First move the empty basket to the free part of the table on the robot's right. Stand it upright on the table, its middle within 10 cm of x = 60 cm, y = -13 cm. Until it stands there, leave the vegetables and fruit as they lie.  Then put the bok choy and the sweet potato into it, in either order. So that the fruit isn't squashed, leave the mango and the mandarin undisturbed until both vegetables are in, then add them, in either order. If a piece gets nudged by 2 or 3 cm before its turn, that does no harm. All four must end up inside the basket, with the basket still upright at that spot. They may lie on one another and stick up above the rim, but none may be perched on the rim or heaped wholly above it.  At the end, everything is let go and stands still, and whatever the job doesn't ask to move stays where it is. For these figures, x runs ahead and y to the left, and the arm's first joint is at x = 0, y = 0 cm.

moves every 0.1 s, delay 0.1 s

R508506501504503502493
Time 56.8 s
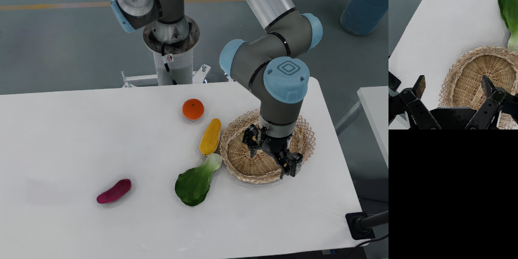C563 R550676312509598482569481431088

R516513502508506504493
R528521503516513509481
R533526505522517512488
R538528505527521514476
R538529506528521514488
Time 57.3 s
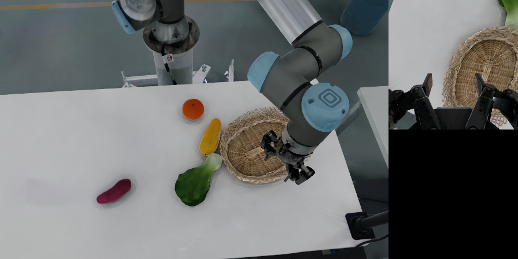C563 R559683314496600503558504418069

R533525504521516511481
R527522504515511508493
R514512503507505503493
R507505501503503501500
hold
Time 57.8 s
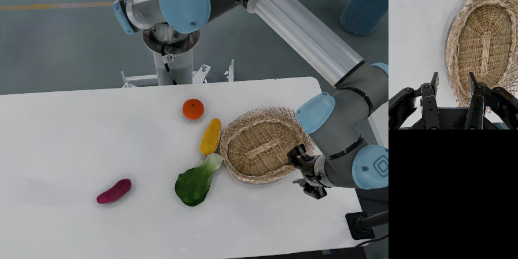C563 R571692315486594530538533414049

hold
R500498500
R500498500
hold
hold
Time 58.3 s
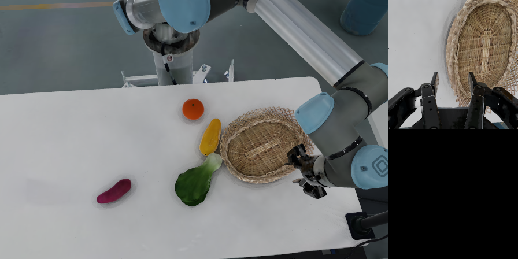C563 R571692315487594530538533414049

hold
R500509503500498500500
R500519506500497500500
R499532510500497500500
R497536512
R496532511
R496524508
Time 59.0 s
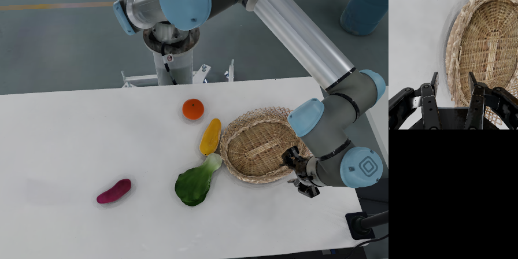C563 R570703319486594530540533415049

R499512504500500500460
R500506502500500500460
R501500500500500500460
R500500500500500500468
R500500500500500500484
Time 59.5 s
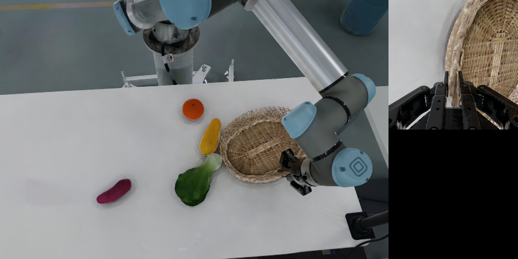C563 R569708320486594530540533415015

R500500500500500500486
R500489500500500500486
R500478500500500500486
R499457500
R498444500
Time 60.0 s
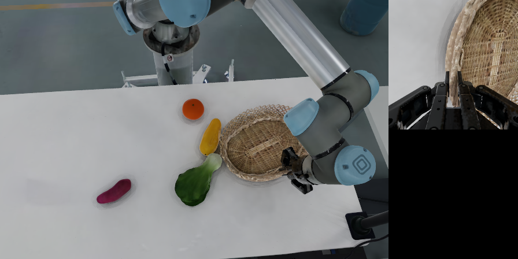C563 R569703320486594530540533415013

R494448501
R490461501
R491482501
R496492500
hold
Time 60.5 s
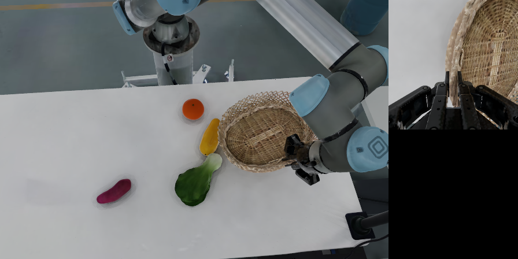C563 R567686321486594530540533415013

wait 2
R489500502500498500490
R479499504500497500490
R456498508500493500490
R442497510500491500490
R426498513500487500490
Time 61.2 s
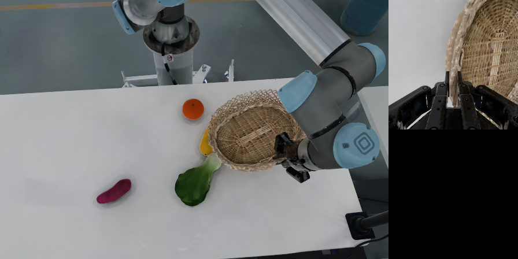C563 R557686323484594529545533417013

R424497513500486500490
R421497514500483500490
R422497514500482500490
R422497514500480500490
R422497514500480500490
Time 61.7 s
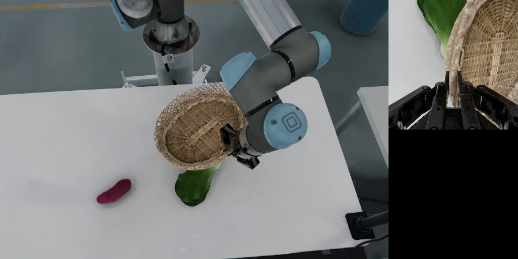C563 R523685329478594525564533430013

R422497514500479500490
R421498514500479500490
R421497513500479500490
R422497514500479500490
R422497514500479500490
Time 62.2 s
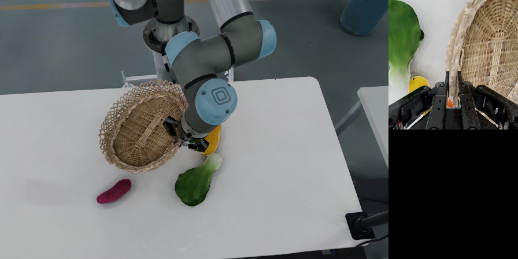C563 R487684335471594516583533455013

R422498514500479500490
R421498514500481500490
R422498514500482500490
R422499514500484500490
R422499514500484500490
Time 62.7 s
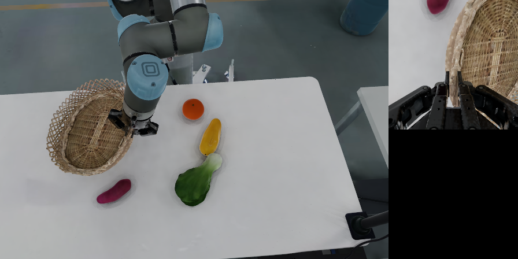C563 R452683341468594506593533482013

R429514513500487500490
R436528512500489500490
R459547508500494500490
R476554505
R494547502
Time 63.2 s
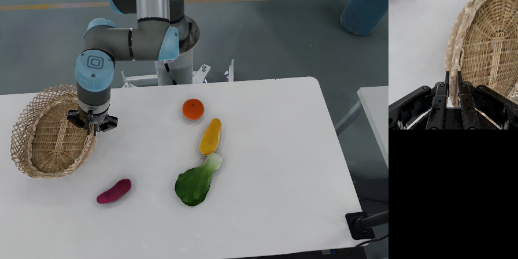C563 R425693346467594500594533498013

R497535502
R500523501
R500521501
R500513501500500500529
R499507501500500500529
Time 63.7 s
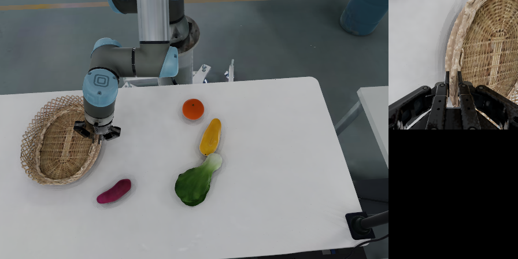C563 R424706346467594500594533498013

R500502501501500500528
R500501501501500500518
R500501500501500500506
hold
hold
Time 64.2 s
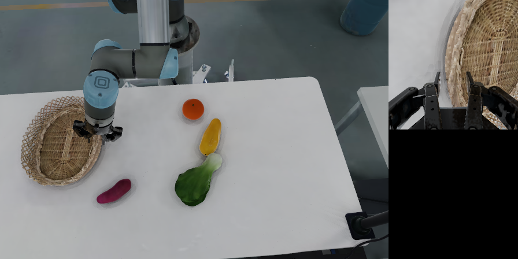C563 R424707346467594501594533498042

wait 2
R504491501
R507481500
R516459499499502499500
R522446498498505498500
R540448494497509495508
R553462490497513494508
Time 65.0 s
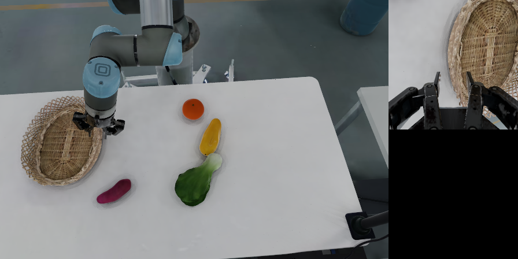C563 R430694346469595502595531494042

R568486484497515492512
R573500481497516492500
R576511480497517491509
R576511480497518491505
R576511481497518491509
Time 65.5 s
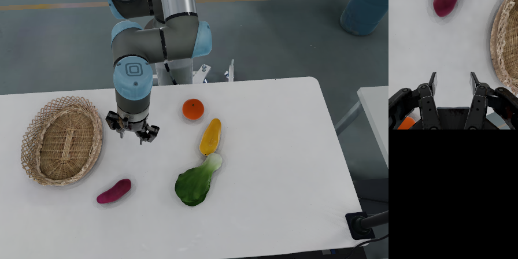C563 R460689339481598503593519470057

R576511480497517491500
R576511480497516492508
R576510480497516492500
R574510481498513493508
R570510482498511494500
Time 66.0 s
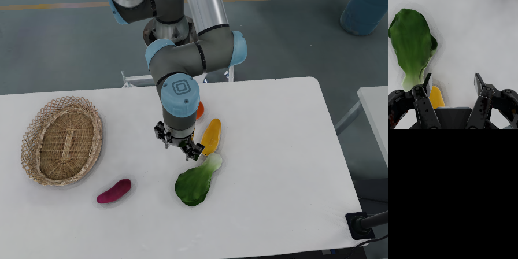C563 R494694330494600502584506446067

R553508486499507496506
R539506490499505498500
R518502495
R509501498
hold
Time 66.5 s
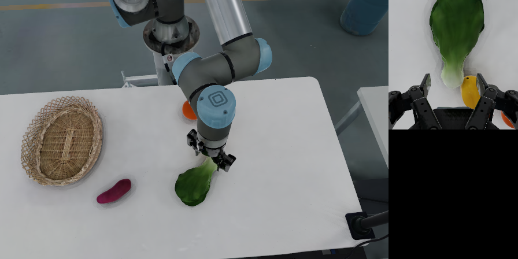C563 R513697325499600501579501439073

hold
R500510500
R501521500
R500535500
R500539500
R500535501
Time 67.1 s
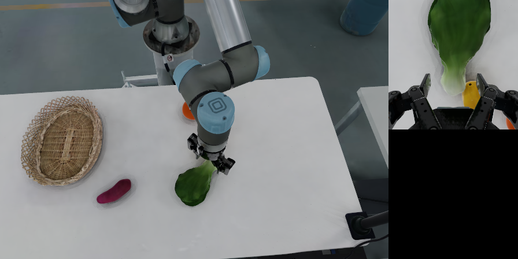C563 R513704324499600500579501438073

R500528501
R500515501500501499460
R499507501500501499460
R499501501500500500460
R500500500500500500460
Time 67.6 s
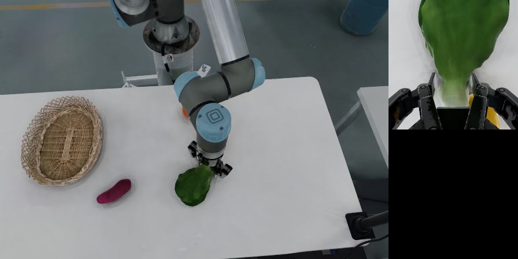C563 R513713325500600500578500438048

R500500500500500500460
R500500500500500500460
R500489500500500500460
R500478500
R499456500
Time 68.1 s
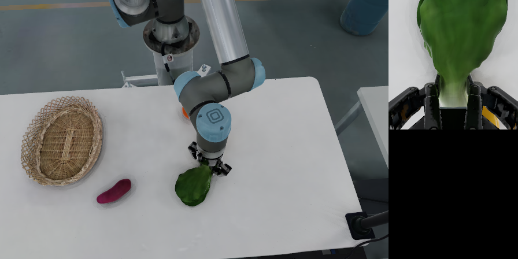C563 R513712325500600500578501438040

R498443500
R494447501
R490461502
R491482502
R496491500
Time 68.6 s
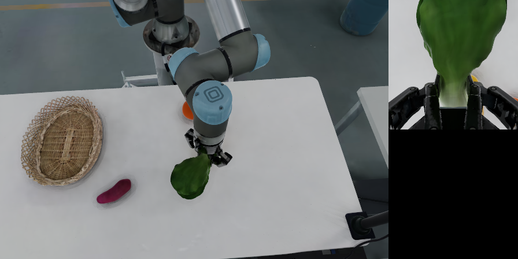C563 R511693325500600500578501438040

hold
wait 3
R490499502500499500490
R480498504500497500490
R456497508500494500490
R442495510500491500490
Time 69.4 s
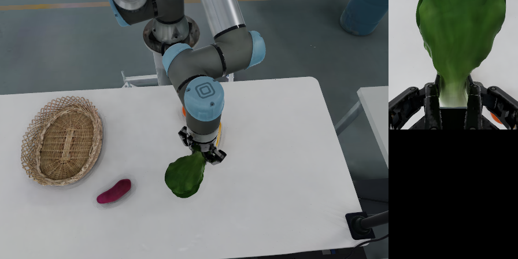C563 R505691326500600500580500440040

R427495513500487500490
R425494513500485500490
R422494514500483500490
R423494514500482500490
R423495515500480500490
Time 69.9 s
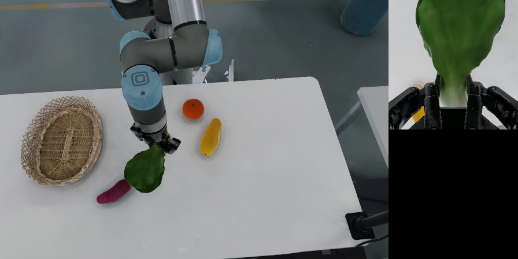C563 R473689331500600500591500458040

R423495514500480500490
R422494514500480500490
R423494514500480500490
R423494514500480500490
R423494514500480500490
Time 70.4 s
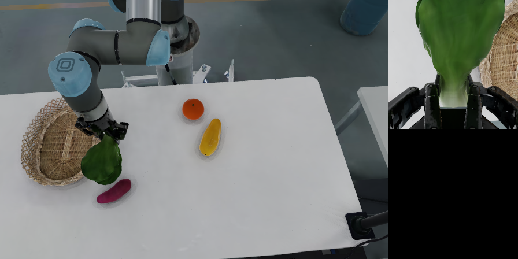C563 R439686338500600500599500488039

R423495514500481500490
R423495513500482500490
R423498513500484500490
R423499513500485500490
R437517512500489500490
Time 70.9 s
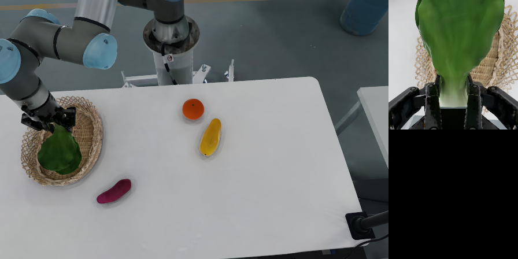C563 R404684344499600500599501517039

R451532509500493500490
R475546505
R487547503
R499541501
R500535501
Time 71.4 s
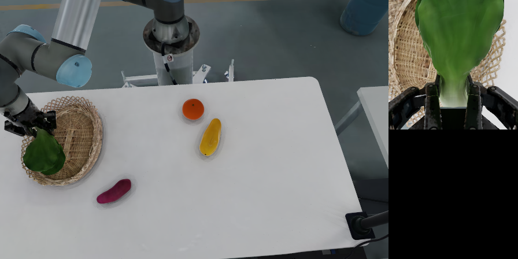C563 R388699347499600500597501525039

R501526501
R501523501
R500514500500500500515
R500507501500500500515
R500502501500500500515
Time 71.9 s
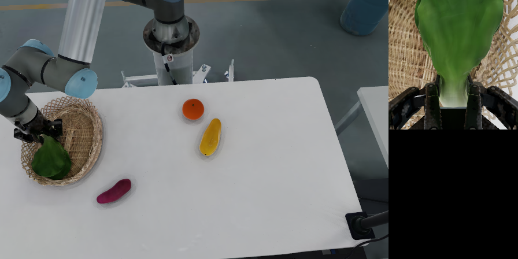C563 R387709347499600499597501525041

R501501501501500500511
hold
hold
hold
hold
